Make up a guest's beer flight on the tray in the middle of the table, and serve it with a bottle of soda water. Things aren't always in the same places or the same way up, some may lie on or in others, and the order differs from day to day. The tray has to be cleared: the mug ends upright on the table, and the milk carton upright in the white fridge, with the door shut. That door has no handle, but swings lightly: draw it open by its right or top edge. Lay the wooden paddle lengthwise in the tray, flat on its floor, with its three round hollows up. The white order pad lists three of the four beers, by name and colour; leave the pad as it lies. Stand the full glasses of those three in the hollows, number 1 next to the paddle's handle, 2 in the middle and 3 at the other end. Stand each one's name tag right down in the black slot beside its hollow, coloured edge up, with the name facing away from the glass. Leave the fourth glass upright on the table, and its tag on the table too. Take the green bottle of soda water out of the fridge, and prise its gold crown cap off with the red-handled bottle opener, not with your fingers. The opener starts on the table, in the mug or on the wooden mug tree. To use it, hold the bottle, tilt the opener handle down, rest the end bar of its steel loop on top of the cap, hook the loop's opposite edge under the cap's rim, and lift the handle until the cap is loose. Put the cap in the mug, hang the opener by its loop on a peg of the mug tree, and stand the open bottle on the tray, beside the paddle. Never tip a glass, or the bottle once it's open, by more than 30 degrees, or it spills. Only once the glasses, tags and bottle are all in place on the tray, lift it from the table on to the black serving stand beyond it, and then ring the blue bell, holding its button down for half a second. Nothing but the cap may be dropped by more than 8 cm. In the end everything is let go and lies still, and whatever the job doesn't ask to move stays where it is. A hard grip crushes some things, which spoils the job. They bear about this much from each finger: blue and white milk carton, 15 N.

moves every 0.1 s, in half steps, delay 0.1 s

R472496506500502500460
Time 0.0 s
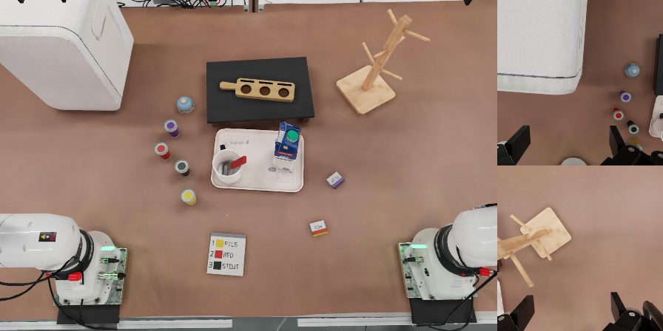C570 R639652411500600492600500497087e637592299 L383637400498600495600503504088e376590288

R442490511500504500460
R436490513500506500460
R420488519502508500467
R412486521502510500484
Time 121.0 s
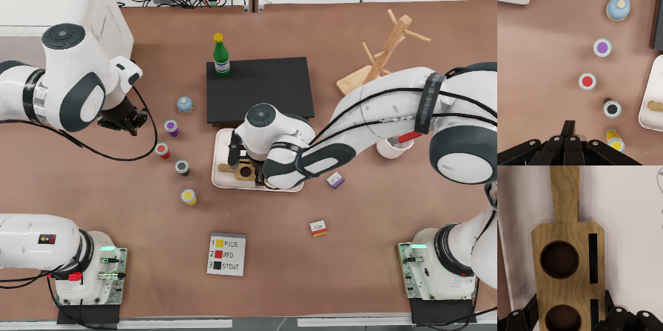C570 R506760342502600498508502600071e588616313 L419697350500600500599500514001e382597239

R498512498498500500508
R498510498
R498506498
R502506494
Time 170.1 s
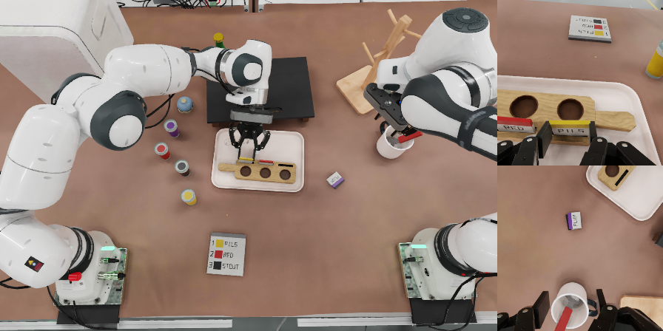C570 R589697353500600500442500581057e638593251 L493749351486566426401488508045e420646337

L508512498
L508512498
L508512498
L506512500
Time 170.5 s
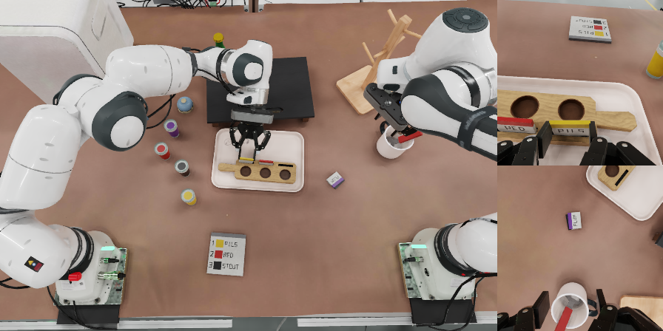C570 R589697353500600500442500581057e638593251 L494749350486566426401488509045e420647337

L504512500
L504512500
L504512500
L504512500
L504510500
L502506500
L502504500
L500502500
L502500500
L502498498
L506498498
L508500498
L508500498
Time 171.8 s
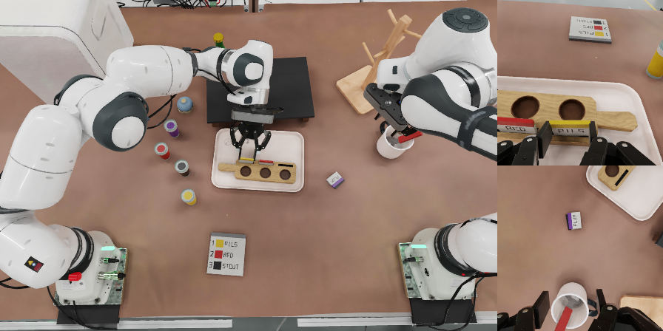C570 R589697353500600500442500581057e638593251 L494749350486566426401488509045e421647337

L506498500
L502500500
L502500500
L502504500
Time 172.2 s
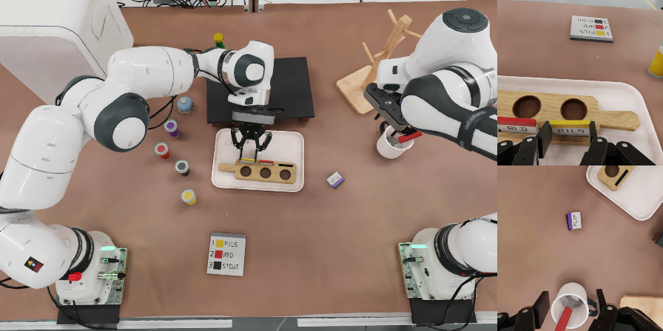C570 R589697353500600500442500581057e638593251 L495750350486566426401489509045e421648337

L502506500
L502506500
L502506500
L502506500
L502506500
L502506500
L502506500
L502506500
L502506500
R486498500498516504500 L502506500500500500514
R472496500498530508500 L502506500500500500514
R460494502496544512500 L502506500500500500514
R452494502496552514500 L500506500500500500507
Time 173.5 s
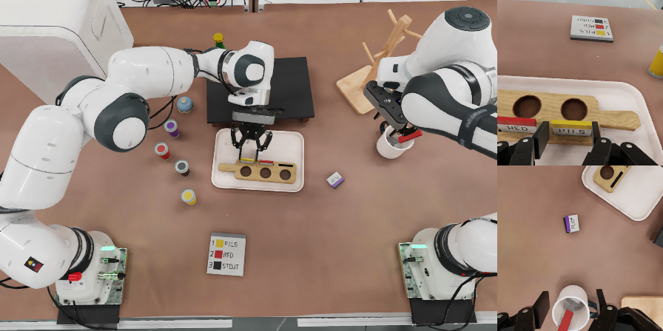C570 R587696353497600499447499585057e638593251 L495750350486566426401489509055e421648337

R450496504494556514500 L498478516
R450498506494558514500 L498448530
R452500510496556512500 L486422538504498500500
R454502512496554512500 L472406540508494502500
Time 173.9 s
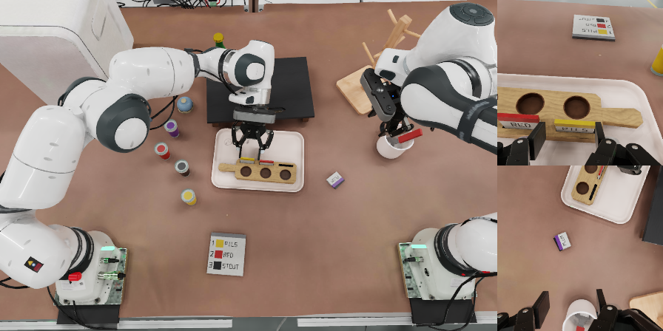C570 R580695353489599497473499596057e637593252 L496748353487566426401490508058e421648337

R462504510496544510500 L462412530508492502500
R466504508496540510500 L442406517510490504500
R470504508496538508500 L426406503512486506500
R470504508496540508500 L414404493516482508500
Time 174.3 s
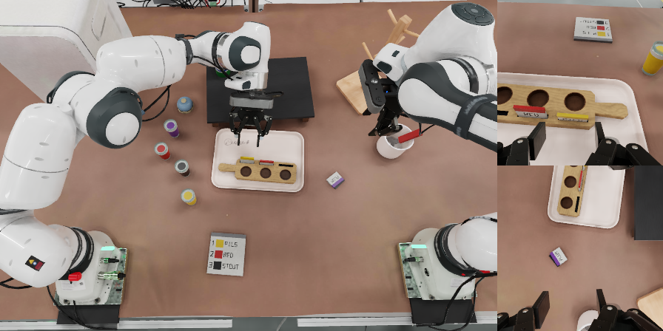C570 R576695353484599497490501599057e636593252 L494739359490570429401491505058e418643337

R474504508498532506500 L424422485514484506500
R474506508498532508500 L416422479514482506500
R474508508498534508500 L412426477516480506500
R474510508496538508500 L404424479518476506500
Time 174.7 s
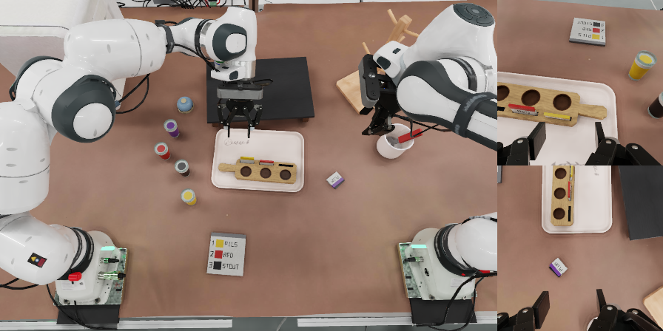C570 R573694354480598498504503600057e635593253 L487729361494575434401490498058e410627333

R480510506498532506500 L414438479516480506500
R482512504496532506500 L408436477518478506500
R482514504496534506500 L404436477520476506500
R482516504496538508500 L398434477522474506500
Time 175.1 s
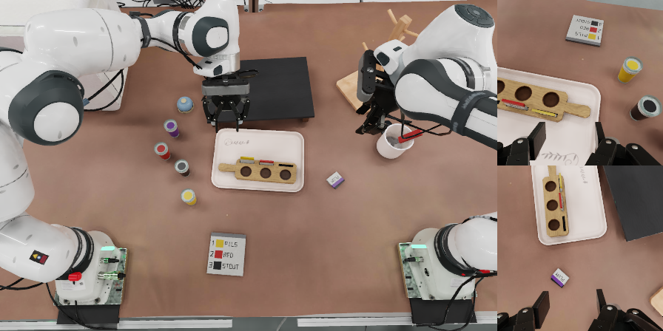C570 R570694354476597499517505598057e635593253 L478720362498580440401490489058e403614325

R486516504498532506500 L410444477518476506500
R486516502496532506500 L406442475518476506500
R486516502496536506500 L402444473520474506500
R484514504494538508500 L396442473524470506500
